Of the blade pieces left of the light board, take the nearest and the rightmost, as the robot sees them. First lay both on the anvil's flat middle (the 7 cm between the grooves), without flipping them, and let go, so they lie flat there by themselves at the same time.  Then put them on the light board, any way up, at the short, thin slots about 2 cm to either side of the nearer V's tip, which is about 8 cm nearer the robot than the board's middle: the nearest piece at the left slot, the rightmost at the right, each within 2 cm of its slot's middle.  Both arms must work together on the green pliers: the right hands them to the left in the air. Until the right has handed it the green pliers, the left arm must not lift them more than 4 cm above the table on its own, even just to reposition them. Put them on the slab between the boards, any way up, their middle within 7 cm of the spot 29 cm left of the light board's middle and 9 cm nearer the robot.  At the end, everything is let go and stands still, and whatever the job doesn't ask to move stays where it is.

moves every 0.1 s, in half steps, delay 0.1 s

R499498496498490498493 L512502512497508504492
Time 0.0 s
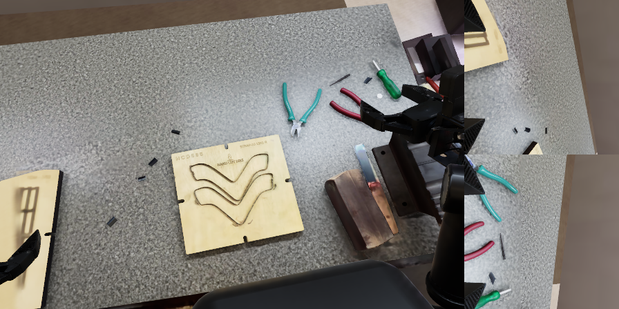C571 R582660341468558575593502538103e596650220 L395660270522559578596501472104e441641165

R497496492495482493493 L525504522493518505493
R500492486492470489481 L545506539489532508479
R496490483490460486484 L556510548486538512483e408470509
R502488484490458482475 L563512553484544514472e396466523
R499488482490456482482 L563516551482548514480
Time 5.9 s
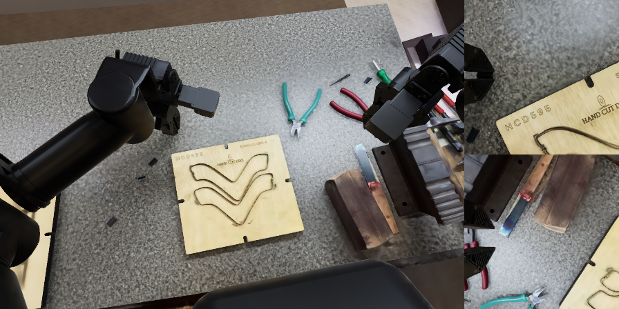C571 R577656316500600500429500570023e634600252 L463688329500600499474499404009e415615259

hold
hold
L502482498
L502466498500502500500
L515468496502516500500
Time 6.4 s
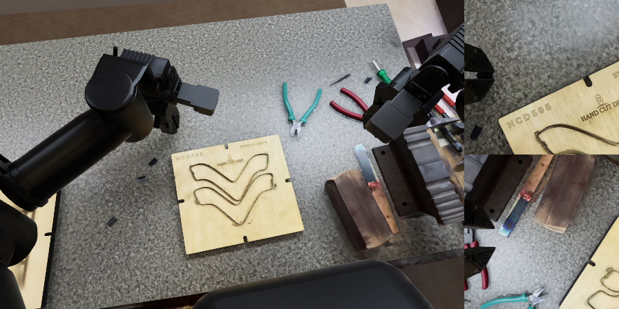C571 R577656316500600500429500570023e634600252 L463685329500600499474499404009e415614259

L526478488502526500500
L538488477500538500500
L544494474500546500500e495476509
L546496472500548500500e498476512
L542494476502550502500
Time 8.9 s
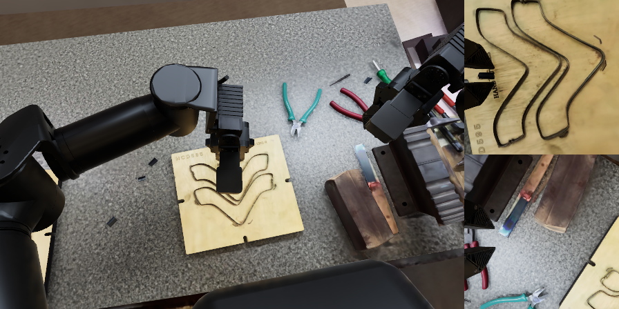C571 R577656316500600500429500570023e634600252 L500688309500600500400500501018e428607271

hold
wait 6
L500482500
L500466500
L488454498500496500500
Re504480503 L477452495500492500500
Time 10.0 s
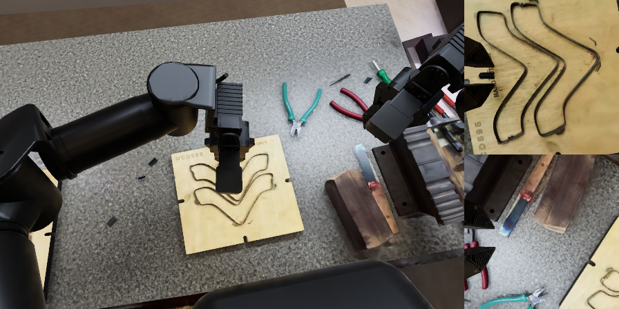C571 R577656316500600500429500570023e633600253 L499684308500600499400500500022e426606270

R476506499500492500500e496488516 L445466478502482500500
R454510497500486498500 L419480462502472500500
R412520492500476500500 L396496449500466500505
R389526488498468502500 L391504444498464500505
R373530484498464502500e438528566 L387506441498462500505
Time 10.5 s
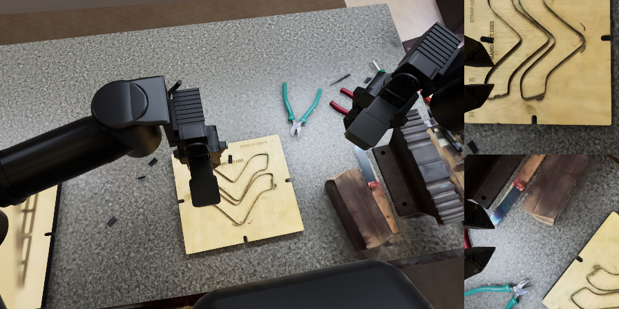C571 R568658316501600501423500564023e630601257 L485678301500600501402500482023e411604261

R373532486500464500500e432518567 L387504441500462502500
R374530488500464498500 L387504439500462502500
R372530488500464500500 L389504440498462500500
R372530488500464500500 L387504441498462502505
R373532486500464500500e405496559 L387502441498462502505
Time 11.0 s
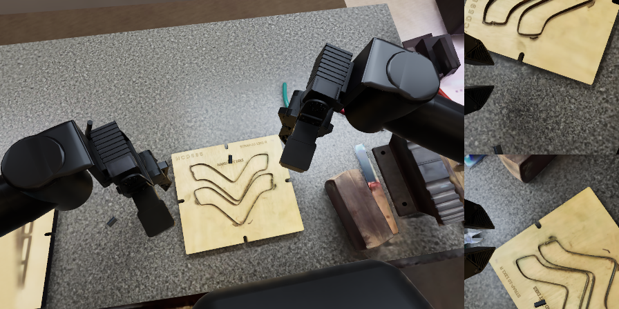C571 R532667312500600500406500533023e609609274 L455679286501600501415501447028e389598233

R373532486498464500500e401482557 L391502440498462502505
R380530491500464498500 L389504442500462502500
R398534492500470498500 L410510451500470502500
R420538493500478498500 L425518457498476502500
R458542496500488500500e456488514 L461528474498486500500
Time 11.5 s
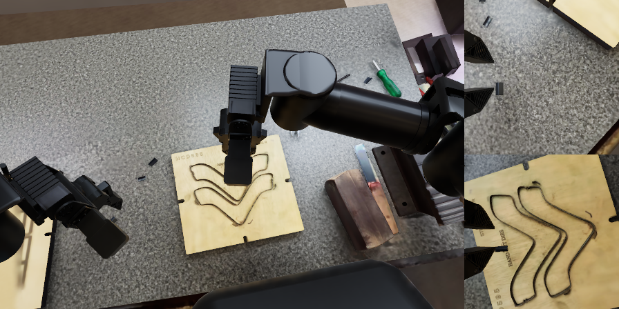C571 R503676309500600500400500504023e585609285 L430680274500600501435501424033e382586209

R484542498e485486508 L482534485496494501500
R505524505 L495524493
R502508500 L500510498
hold
hold
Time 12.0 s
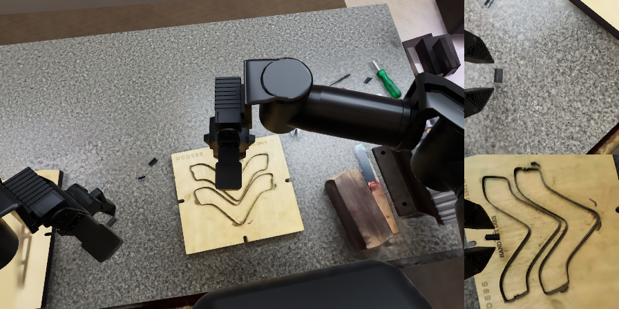C571 R499682308500600500400500501023e580608287 L427685271500600500439500421033e382585207

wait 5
R502512502 L503516496500506500500
R501524504 L505534495500512500500
R502528500 L505540493500508498500
R503528496 L503538494
R501520496 L501528496
R501516496e497494504 L503518496
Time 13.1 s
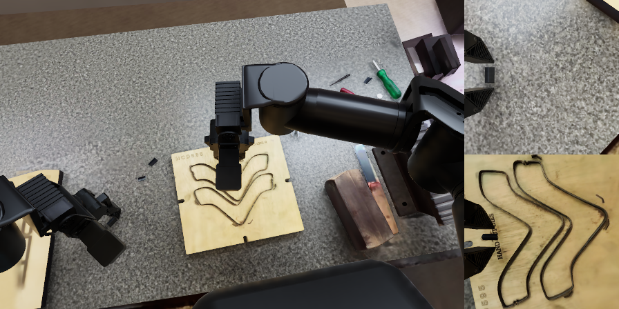C571 R499687309500600500400500501023e579609286 L427692271500600501435501424033e382587209

R500512498e497490504 L500510500
R504508503 L500510500
R502508500 L500506500
R502510498 L502504500
R502510498 L502504500
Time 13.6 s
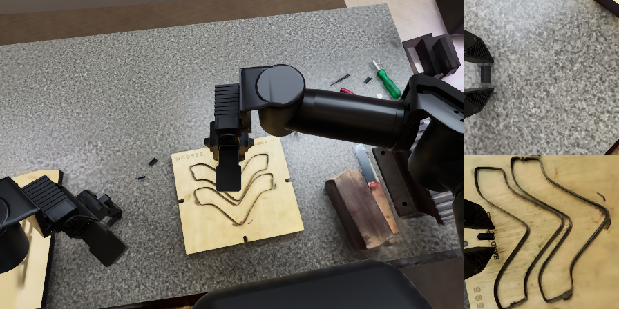C571 R499689309499600500400499500023e579608287 L427694271500600500435500424033e382588209

R502510498 L502504500
R502510498 L500504498
R504510499 L500504498
R504510499 L500504498
R504510499 L500504498
R504510499 L500504498
R504510499 L500504498
R504508499500502498482 L500504498500500500482
R504504499500502498482 L500504498498500500482
R505494497498500500487 L500490498498500500485
R505484495 L501480496500500500493
R502466498 L500462500502502500494
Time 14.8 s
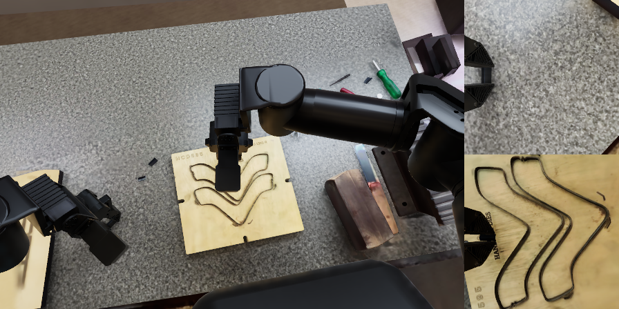C571 R499688309500600500400500501009e579608287 L427693270500600499435500424022e382588209

R498452502 L499452504502500500494
R499468504 L499468508502500500504
R500488502 L501486506
L502496502
L502496502
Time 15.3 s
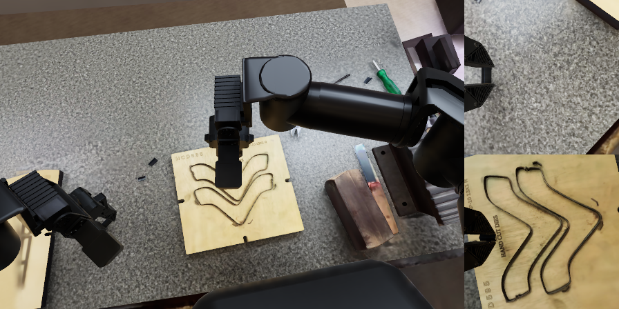C571 R499682309500600500400500501009e580606287 L427687270500600499435500424022e382586207

L502496502
L502496502
L502496502
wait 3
R506484499500502500500
R510468497500504500500
R541462494502516500500
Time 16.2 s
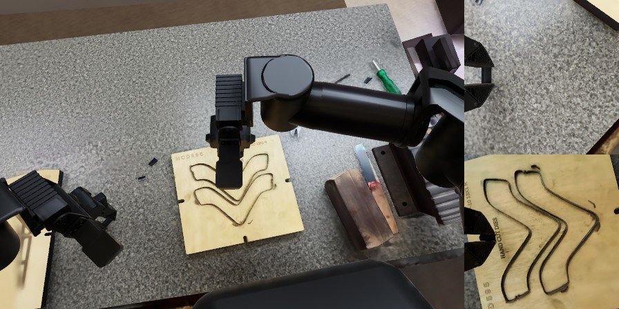C571 R500680308500600499400500502009e583605287 L427687270500600500434500425022e382586207

R570464488502526500500
R602468480500534500500e607476473 L500482502
R615470474500540500500e617470462 L502462502
R624468477502544498500 L524462518502498500500
R623468473500544500500 L544472529502496500500
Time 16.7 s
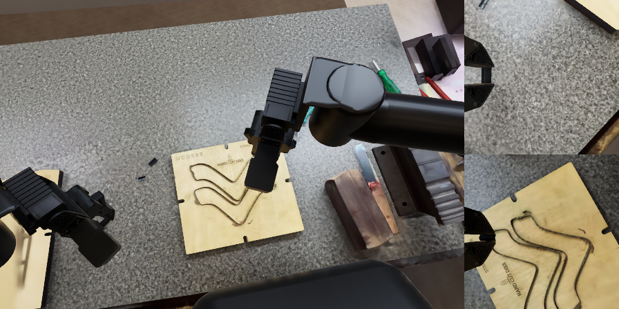C571 R523671305500600500405500531009e605600280 L428682270500600499435499424022e382586208

R621470473500544502500 L581484544500496498500
R621470473500544500500 L603492555500494498500
R621470473500544500500 L619496559502496498500
R621470475500544500500 L623498558502496498500
R622470477500544500500 L623500558500496498500e561582610
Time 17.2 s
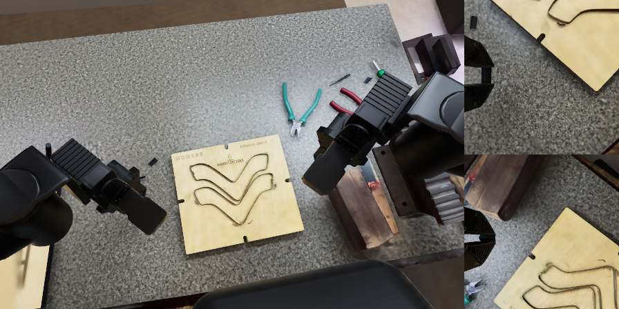C571 R554663298500600500425500567009e630593260 L449679282499600500441499420022e387596226

R624470479502544500500 L621502560500496498500e576578606
R626474494502542498500 L624506554499492496500
R629480504500540498500 L622504554498494498500
R628486524500534500500 L619500557500494498500
R628490538502530498500 L619498557500494498500
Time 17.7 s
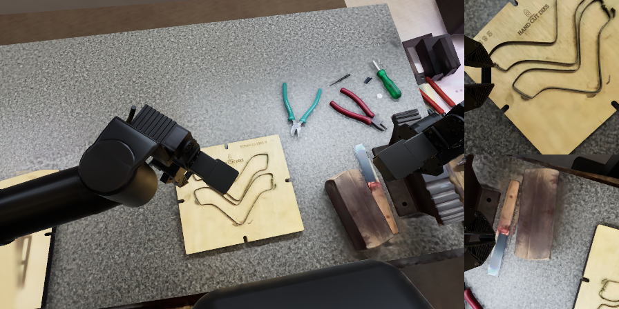C571 R585657295500600499454501589009e643581235 L477679297500600500446500416022e406611252

R611498542502526498500 L608500552500494500500
R595504540502522500500 L596502548500494500500e589488567
R561516525500514500500 L562514531e558482545
R535528513500508500500 L531518523
R510522503 L509514507
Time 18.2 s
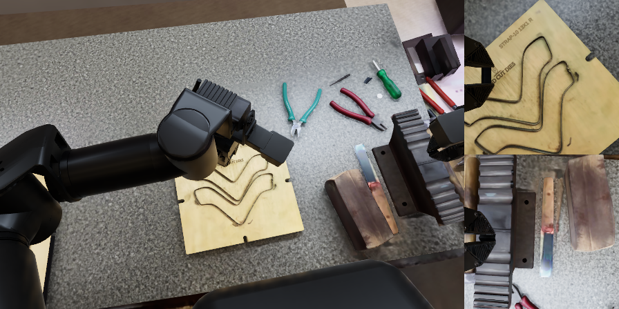C571 R608658304500600500471500596009e645577227 L499680308501600500450500413022e425612267

R504510499 L504506499
L500504498
L500504498
L500504498
L500504498
L500504498
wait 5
R496512497 L500510500
R493524493500504500500 L500520500
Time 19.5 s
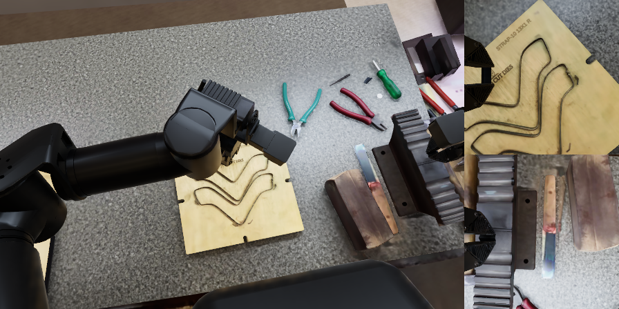C571 R609660304500600500472500596009e645578227 L500682309500600500450500413022e427612268

R493524493 L501522496
R497518495 L501520496
R498510498 L502518498e501492504
R500508498 L500516498e501488506
R500504500 L497506504
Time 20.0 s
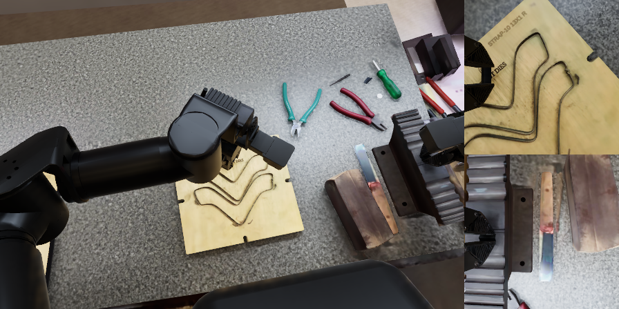C571 R608664303500600500473500596009e645578228 L500688308501600499450500413022e427614268

L497504504
R502500500500500500513 L500502502500500500514
R502500500500500500513 L500500502500500500514
R500500500500500500510 L500500500500500500511
hold
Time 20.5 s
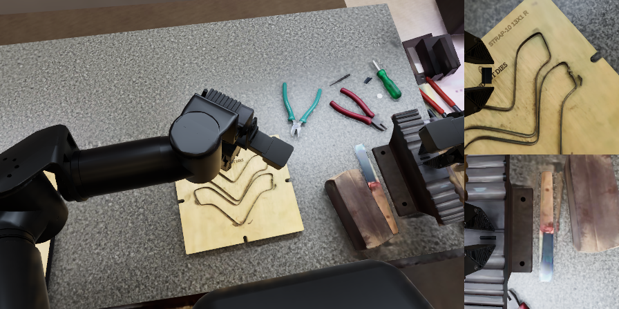C571 R608665303500600500473500596017e645579228 L500688309500600500451500413031e428613268

hold
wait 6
R500482500 L502482500
R500464500 L502466500
R484456498502496498500 L490446503500500498500
R467456493502490500500 L478436501501500496500
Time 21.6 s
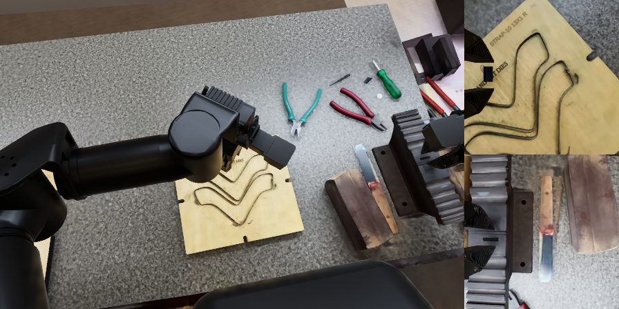C571 R608661302500600499473501596020e645578228 L500685307500600499450499413035e426611268

R430470478502480500500 L444440494495500489500
R405482470502474500505 L415448484490502482500
R384496465500468500507 L389458482491500480500e384468423
R379502473500468500505 L384466477489500480500e391466412
R373510484500470502500 L378466478489500480500
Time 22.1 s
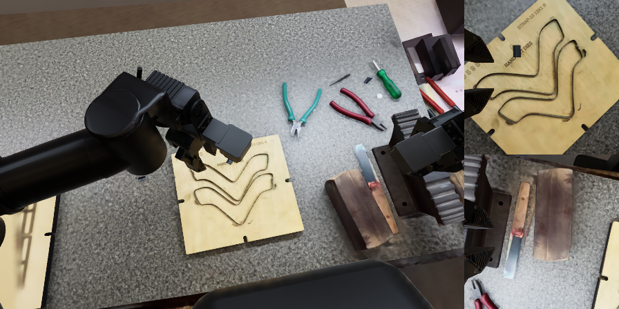C571 R590657297501600500457500590024e644579231 L486673303512599492447499415035e409605259

R376518494500472502500 L378466480489500480500
R376526506500474502500 L376468480485502478505
R377532515498476502500e432570607 L378468480483502475505
R380532519498478500500e421568602 L383472487478504473500
R378532519498480502500 L391472488474510468500
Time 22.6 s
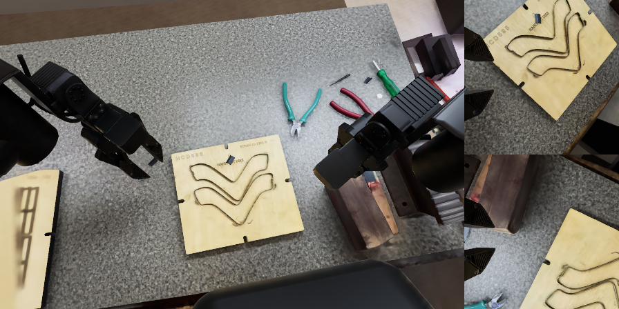C571 R556662298500600501435499576026e631593258 L455662295534590475441500419039e391598239

R380532519498478500500 L408478497474510468500
R381530523500478500500 L425484499476510472500
R380530523500478500500 L451490501483508479500
R381530523500478500500e394500566 L461490507490506486500
R381528525500478500500e393492559 L473490508
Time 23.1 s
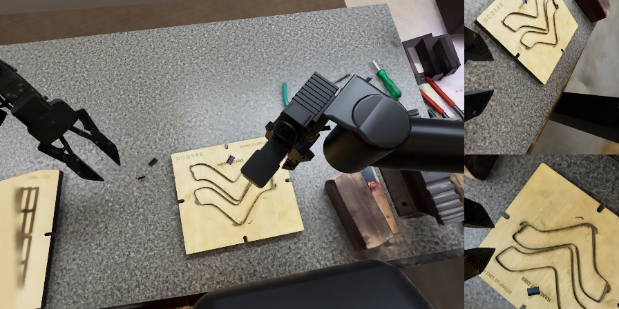C571 R525671303499600500422500563026e607604278 L437657292553571453433501426039e393598243

R387526530502480498500 L482494512
R404530523500484498500 L497494506
R423532517500486498500
R458534512500492500500 Le501480508
R485534506 Le503478508
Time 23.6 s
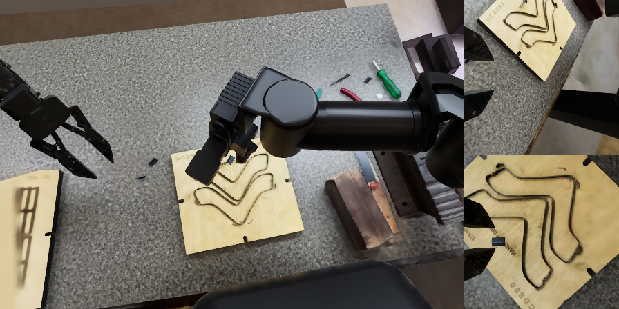C571 R500679308500600500413500550026e584605287 L435657293553570452432500426039e395593247

R500524502e493496503 L493496505
R500508498e495490503 L497496506
R501496504
R501496504
hold
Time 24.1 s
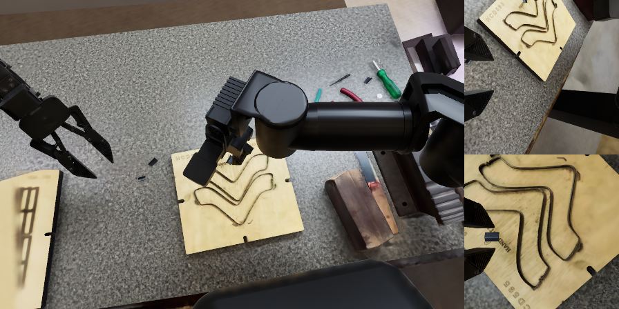C571 R499682308500600500413500549026e582605287 L435656293552570452432500426039e395591248

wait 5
R502512500
R504522501
R504528501
R504526501
R502520498
R498516498
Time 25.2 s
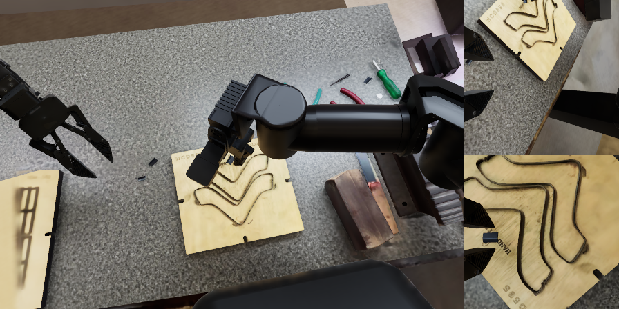C571 R500687309500600500413500549026e582606287 L434656293552571452432500427039e395590249

R498514498
R498512498
R498508498500500500482
R498504498500500500482
R500504498500500500486
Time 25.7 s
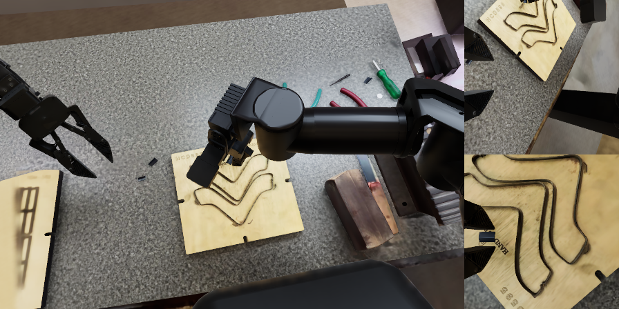C571 R500689309500600501413499549018e581607287 L434656293552571452432500427039e395590249

R503504496498500500495
R503504496498500498495
R503504496498500498495
R502494498
R502482498
R500464500
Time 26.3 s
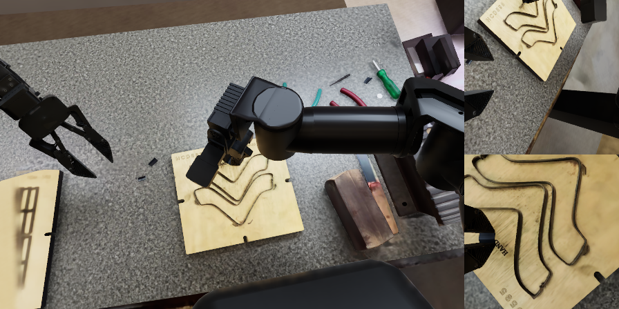C571 R500688309501600500413501549013e581607287 L434656293552571452432500427039e395590249

R498454502
R497468504
R497488504
hold
hold
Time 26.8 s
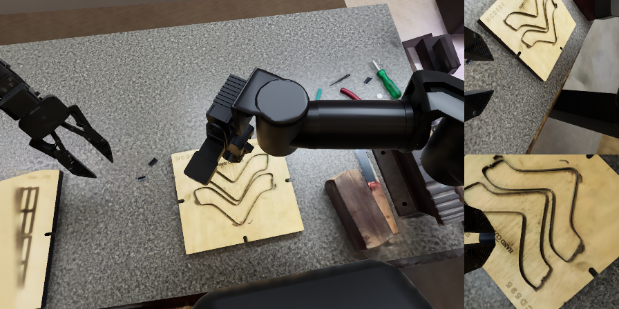C571 R500682309501600500413501549013e583604288 L434656293552571452432500427039e395590249

R502482498
R506468499500502502490
R535462495502508502490
R564464491502514500504
R591468483502518500500
R604468480502522500500e599470470
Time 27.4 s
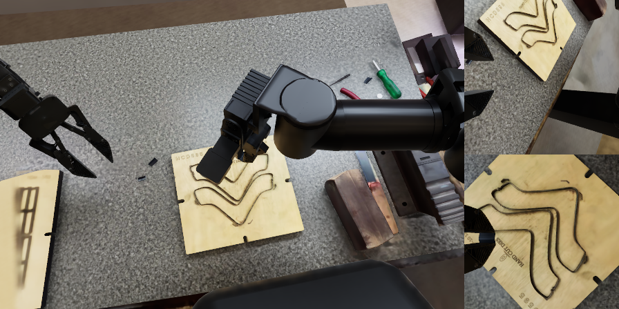C571 R510675307500600500417500555013e592601286 L434656293552571452432500427039e395590249

R613468476500524500500e605466460
R614466478500522500490
R616468478500522500504
R614468480502524500500
R614468478502524500500
